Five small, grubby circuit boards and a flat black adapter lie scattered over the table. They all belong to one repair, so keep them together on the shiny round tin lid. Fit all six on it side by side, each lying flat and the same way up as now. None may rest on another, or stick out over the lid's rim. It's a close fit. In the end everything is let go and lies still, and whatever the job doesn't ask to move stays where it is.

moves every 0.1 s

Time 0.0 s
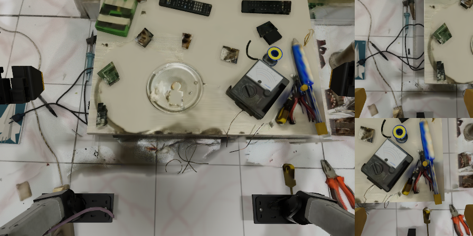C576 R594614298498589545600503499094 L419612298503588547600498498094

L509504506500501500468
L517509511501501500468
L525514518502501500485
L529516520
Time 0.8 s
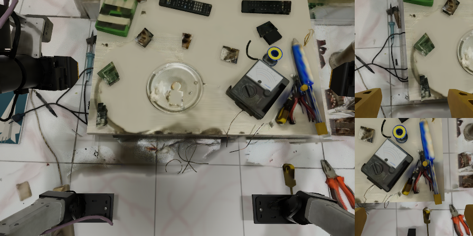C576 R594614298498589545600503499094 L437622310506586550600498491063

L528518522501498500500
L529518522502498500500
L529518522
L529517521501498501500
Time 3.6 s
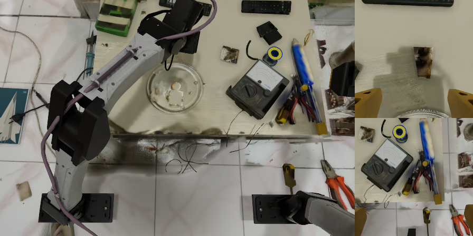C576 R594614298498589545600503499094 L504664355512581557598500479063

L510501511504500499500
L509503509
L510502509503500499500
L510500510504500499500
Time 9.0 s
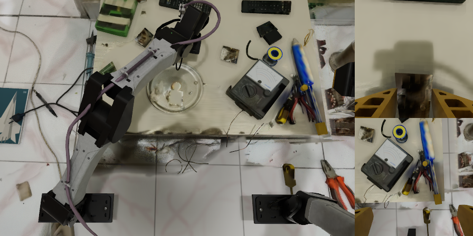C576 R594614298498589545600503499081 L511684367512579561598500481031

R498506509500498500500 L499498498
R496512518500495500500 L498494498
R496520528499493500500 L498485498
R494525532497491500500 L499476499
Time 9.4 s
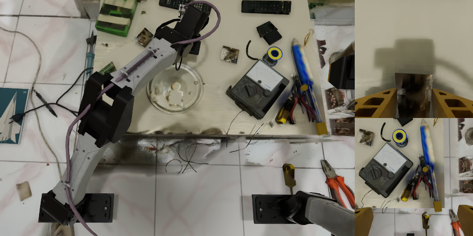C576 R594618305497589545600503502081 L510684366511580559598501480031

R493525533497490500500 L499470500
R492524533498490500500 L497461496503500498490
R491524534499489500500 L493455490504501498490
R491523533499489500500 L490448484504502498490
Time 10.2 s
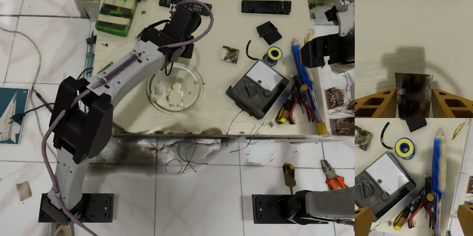C576 R591637326490593537598503520081 L503673355512580559598500480031

R493511540503489499500 L479487465501504500490
R492512540503489499500 L480487465502504500490
R492513540503489499500 L480485466502504500490
R491513541503489500500 L480486465502504500490
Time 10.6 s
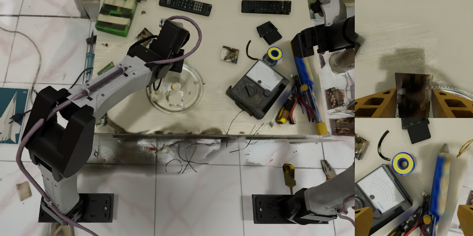C576 R590645338487593534596502529081 L496673344513581558597500478031

R492513541503489500500 L480488465503504500490
R491513541503489500500 L481490465503504499490
R491514542503488499500 L481492464502504500490
R491514540502488499500 L482493465502504500490
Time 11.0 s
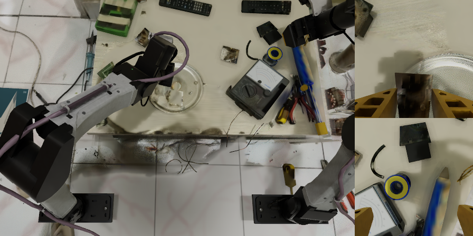C576 R589652351485593533593502538081 L489673334514580558597500476031

R490517535501489499500 L484496468502504500490
R491518531502490500500 L487498471502504500490
R490515526502491500500 L490500475502504500490
R491511522502492500500 L492500479502504500490
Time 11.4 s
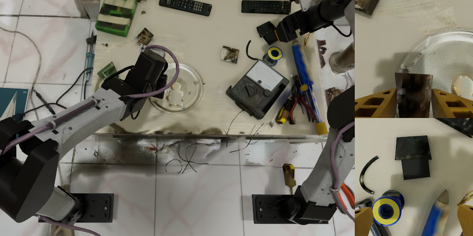C576 R588660359484594530590501544081 L485674327515580558597500475031

R492505516502493500500 L495498484502503500490
R492505512502494501500 L498500489502503500490
R492505509502495501500 L500501492502503499490
R492506508502496501500 L500503493502503500490
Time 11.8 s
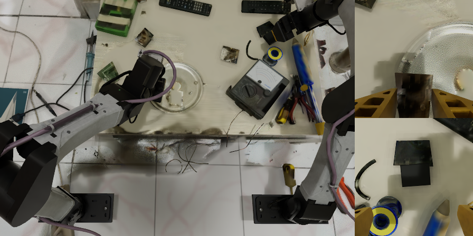C576 R587663362483594529587501549081 L483676325516580559597500474031

R492506508502496501500 L500505492
R492507507502496501500 L500507493
R492510506501497501500 L499509492
R492512505501497501500 L499511492499503501490
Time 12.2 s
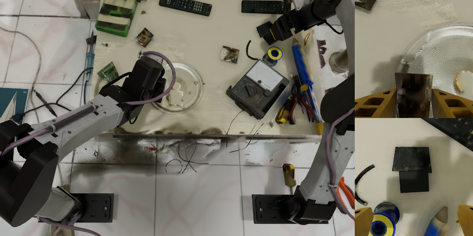C576 R586664364482593532587499550081 L484676325517578560597499474031

R492514502499497501500 L499513491499503502490
R493512500498497501500 L499512491499503502490
R494508500 L499510491499502502490
R494507500 L499507491499502502490
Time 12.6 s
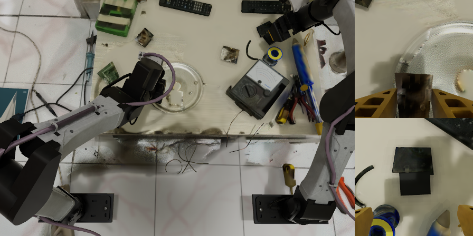C576 R586666364482593531586499551081 L484678325517578560596499474031

R494506500 L499507492499502502490
R494506500 L499507492499502502490
R495505500 L499507492499502502490
R497504500 L500505493
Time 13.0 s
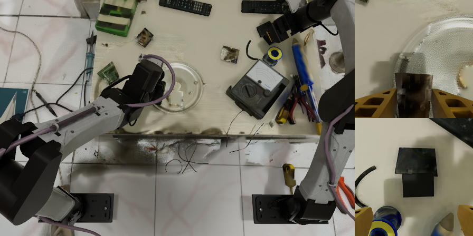C576 R585667364481594530585501552081 L483679324517579559596499473031

L500502496
hold
hold
hold
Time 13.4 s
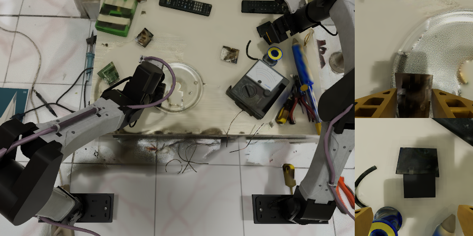C576 R584667364481594530585501553081 L483680323517579558596500472031

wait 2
L500498500
hold
L501498500
L501498500
L501498500
L500498501
L500498501
L500498501
L500498500
L500498501
hold
L500498500
R500507503 L500498500
R500514506
R500524507501499500500
R499531505
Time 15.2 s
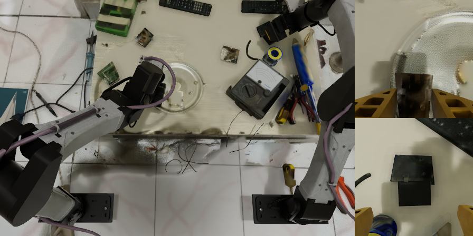C576 R585669367481592533585499553081 L483680323517579559596500472031

R499529499497499500500
R498528498496499500500 L499503503
R498525499497499500500 L499504504
R498524500 L499506505
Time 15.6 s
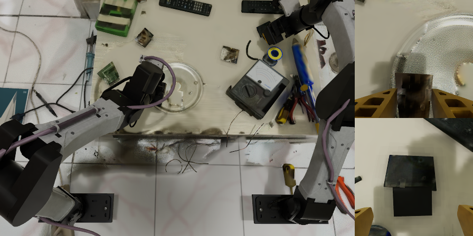C576 R585675368481593533585499553081 L484679323518578560596500472031

R498523498 L499508505
R498520497497499500500 L499509504
R498518497 L499512503
R498518497 L498514503498500502490
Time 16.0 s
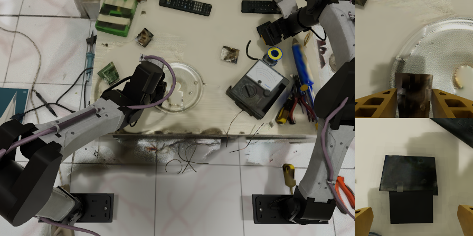C576 R585678369481593533585499553081 L484679324519577561596499471031

R498520497 L498517502497500502490
R498521497497500500500 L497519501497500502490
R498519496497500500500 L497517501497500502490
R498515495497500500500 L496515500497500503490
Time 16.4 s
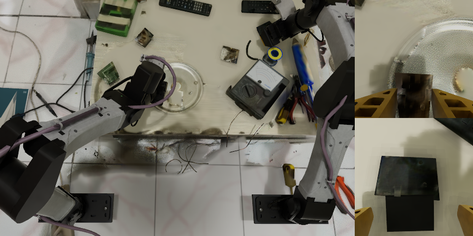C576 R585681369481593532585499553081 L485680325519577561596499471031

R498512495 L495515499496500503490
R498511496 L495515500497500503490
R498511496 L496515500497500503490
R499511496 L495515499496500503490
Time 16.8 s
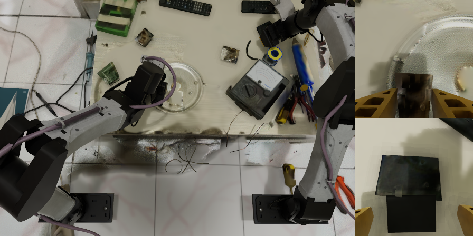C576 R584681369481593532584499553080 L485681324518578560596500471031

R499510496 L496511500497500502490
R500507498 L497504501
R500503499 L498501501
hold
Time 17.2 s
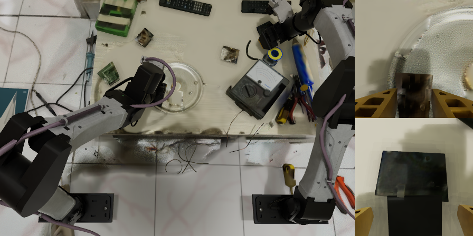C576 R584683368481593530584500554080 L484683324517579558596500471031

hold
hold
L501499502
L501499502
L501498502
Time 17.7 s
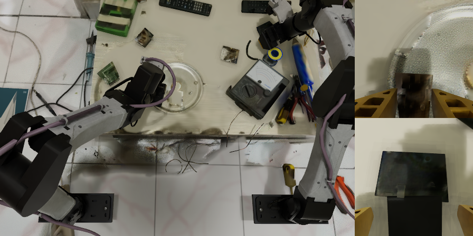C576 R584683368481593531584500554080 L484684324517580558596500471031

R501500499500500500460 L501498502501500500522
R501500499500500500460 L501498502501500500522
R501499500500500500460 L501499502501500500518
R501498500500500500460 L501498502
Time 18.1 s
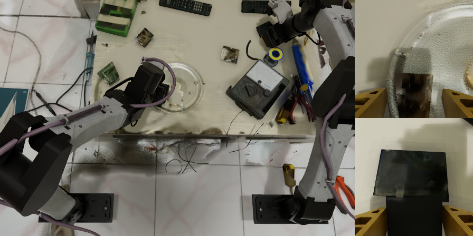C576 R584684368481593530584500554048 L484684324517580558596500471051

R501498501500500500460 L501498502
R501498501500500500460 L501498501
R501491503502500500490 L503491504502500499500
R501483506503500500490 L505484506503500498500
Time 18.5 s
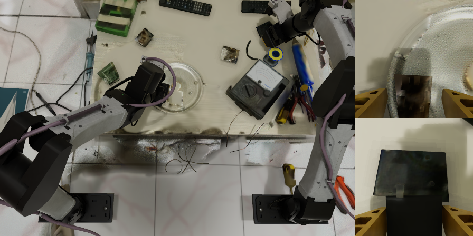C576 R584684368481593530584500554048 L484683325518579558596500471051

R501472505503500500490 L505474505502500498500
R501461506504500500490 L502467501
R497443506506498500490 L501455500501503498500
R492430503506496500490 L502444503502506497500
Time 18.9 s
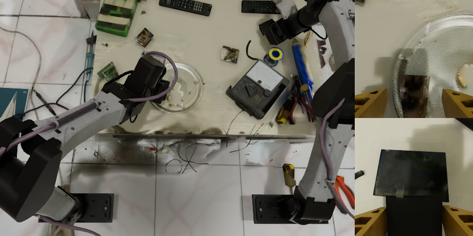C576 R584675365480595526584503554048 L484676325516582555595501470051

R480441498507496500490 L502446507501507497500
R468459496508495500490 L501455509501508498500
R461474485505495500490 L501464508500508499500
R460472481505496500490 L499469509499508499500
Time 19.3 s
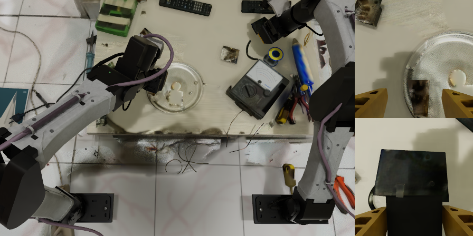C576 R574671362479595524581503559048 L483665328519583552594501465051

R462466482507498501490 L499470512499508499500
R464466482507499501490 L498473515499508499500
R475469488507500501490 L500484510499507500500
R475473487506500501490 L499495512498507501500
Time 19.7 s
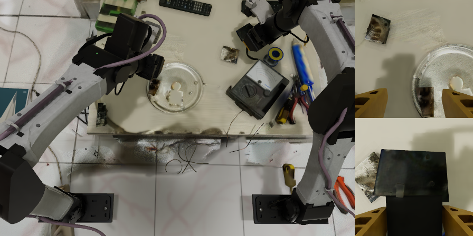C576 R562669356478595524578503563048 L481656333522583551591501460051

R472476485506500501490 L497501514496507501500
R467475481505499501490 L495501520496507501500
R472473487506499501490 L497499515497506501500
R472472488507499502490 L498498515498507501500
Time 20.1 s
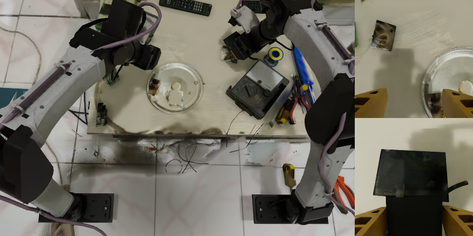C576 R552670349477595522575503566048 L479656339522586547589501455051

R472474486507500502490 L498498516497508501500
R468475482506500502490 L496498521497508501500
R473474487506500502490 L497500515497506500500
R472473487506500502490 L498500515497507500500
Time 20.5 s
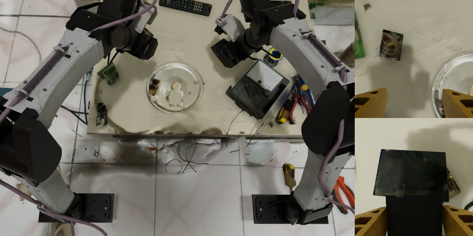C576 R542671343477595521573503568048 L477656346523588543587501451051

R471473486506500502490 L498499517497507501500
R467473483506500502490 L496499522497508501500
R473473488506500503490 L497500515498506500500
R472473488506500503490 L498503515498506500500
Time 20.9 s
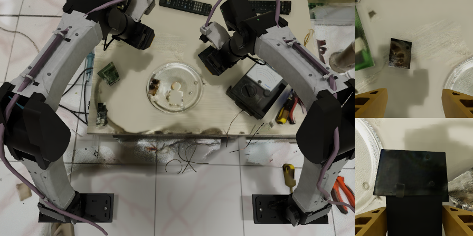C576 R532671337477595519571503570048 L475655353523589539584501446051

R470474487507500503490 L499504515497507500500
R467474484507500503490 L497507520497507501500
R473474487506500503490 L498507513497505500500
R476483490506500503490 L499509511498505500500
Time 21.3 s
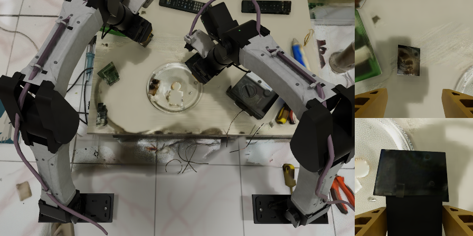C576 R522671332476595519568503573048 L473657359523591535582501443051

R480491493506501504490 L500508508498505500500
R482495492505501503490 L500508509498504500500
R483494491504500503490 L499510507498503500500
R486489496505500503490 L500508504498502499500
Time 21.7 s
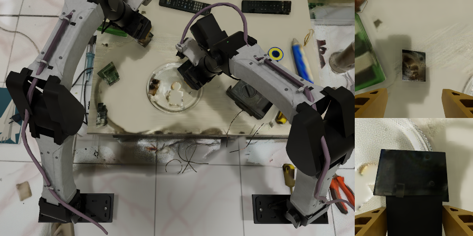C576 R516675328475595520567503574048 L472659362523591534580502440051

R492491499504501502490 L501508501
R495493501504501502490 L502508501
R496495501504501502490 L502509501
R496497501503501502490 L502510501
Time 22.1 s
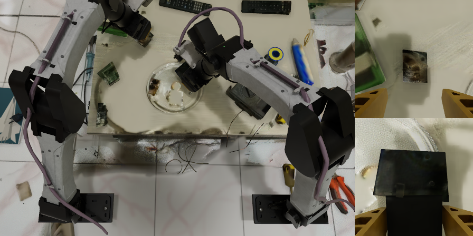C576 R515677328474594521567502574048 L472661362524591533580501440051

R496497500503501502490 L502509501
R495497501503501502490 L502509501
R496499500 L501511500
R496499501 L501513500
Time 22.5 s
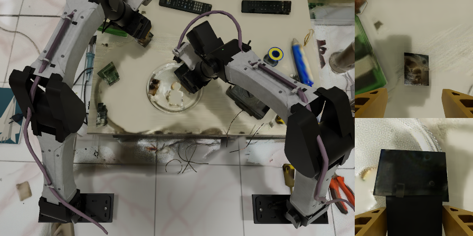C576 R514678328473594522567502574048 L472661364524591534580502440051

R497498501 L501513498
R498496501 L501512498
R498496501 L502510497
R498496501 L502510497
R497496501 L502510497
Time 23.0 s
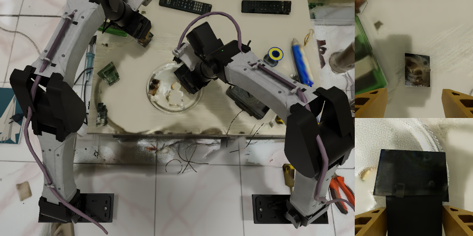C576 R514679328473594522567502574048 L472661364524591534580502440051

R497495501 L501510497
R498495501 L501510497
R499496501 L500509497
R500496501 L500506498
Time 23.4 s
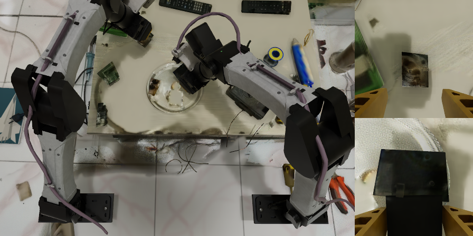C576 R513679328473594523568502574048 L472664363525591532579500439051

R500496501 L500502499
R500495501
R500495501
R499495501
R500495501
R500495501
R499495501
R500495501
R500495501
R500496501
R500496501
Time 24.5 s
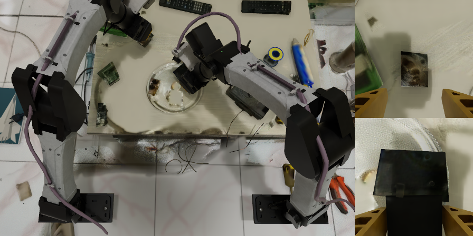C576 R513678328473593523568501574048 L473664363525591532579500439051

R500497500
R500499500
hold
hold
hold
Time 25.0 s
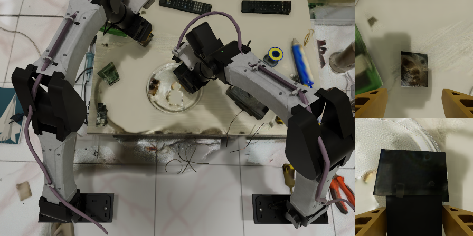C576 R513678328473593524568501574048 L473664363525591532579500439051

L502508501500500500515
L504516502500499500515
R500503501 L505525502499499501507
R501506502 L506529502
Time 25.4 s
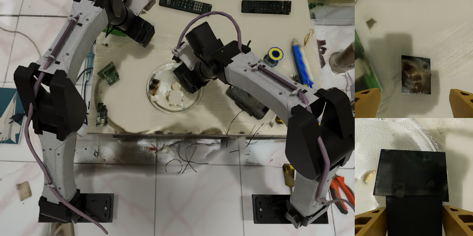C576 R513678328473593524568501574048 L473668365525591533579500439066

R501506501 L505523500
R501509500 L505521499
R502511499 L505517501
R502512500 L505516502
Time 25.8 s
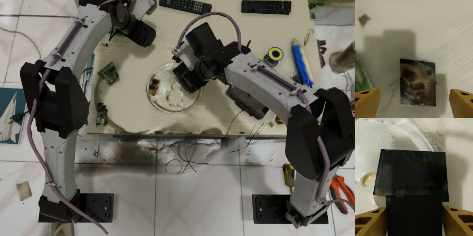C576 R513678328472593525568501574048 L473674366525591533579500439066

R502512499 L505517500
R501512499 L505513499
R501512499 L504511499
R502513499 L504510500
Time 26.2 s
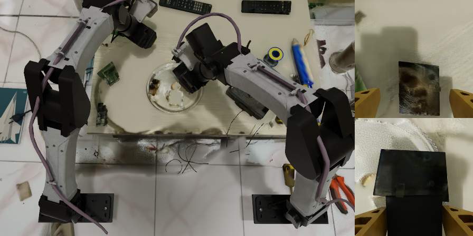C576 R513679329472592525568501574048 L473677367525591533579500439066

R502514499 L505512500
R502515498 L505514499
R502515498 L504511499
R502514498 L503508498
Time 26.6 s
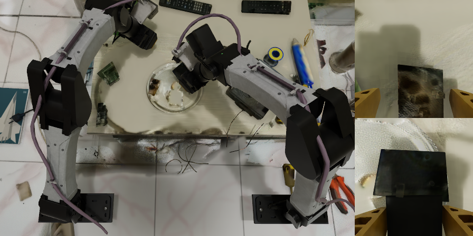C576 R513679329471592526568501574048 L474680367525591532579500439066

R502514498 L504504498
R502513499 L504503498
R502513499 L504503498
R502513498 L503503498
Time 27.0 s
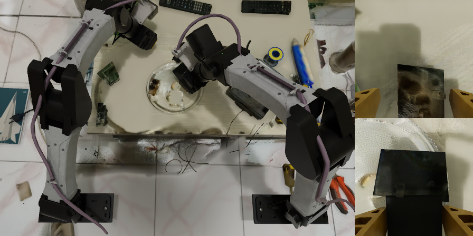C576 R513679329471592526568501574048 L473681367525591532580500440066

R501513498 L503502499
R501512498 L503502499
R501508498 L503501499
R501503499 L502501499
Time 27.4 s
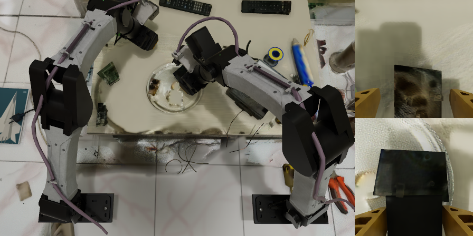C576 R513682328473593524568501573048 L474681367524592532580500440066

hold
hold
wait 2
R500499500500500500522 L500500500500499500460
R500499500500500500522 L500499500500499500460
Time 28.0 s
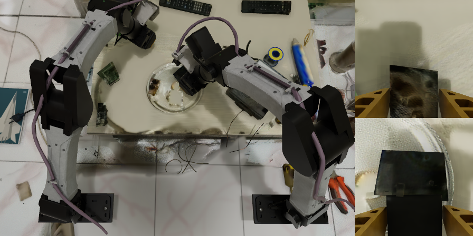C576 R513682328473593523568501574060 L474681367524592532580500440044

R500500500500500500518 L500499500500499500460
L500499500500500500460
R500499500 L499499501500500500460
R500500500 L500499500500500500460
R498492503502500501500 L500490503502500500490
R496484506503500502500 L501481505503501499490
R497473506503500502500 L501470504504501499490
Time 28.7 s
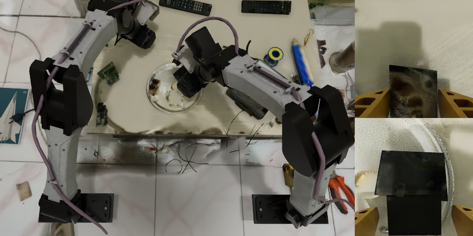C576 R514682328473594523568501574069 L474681366524592532581500441043

R497461505503500502500 L501459504504501499490
R504442511504494502500 L501446506506508498490
R511425517506488502500 L500437508508516498490
R521430527507485503500 L502444503508520498490
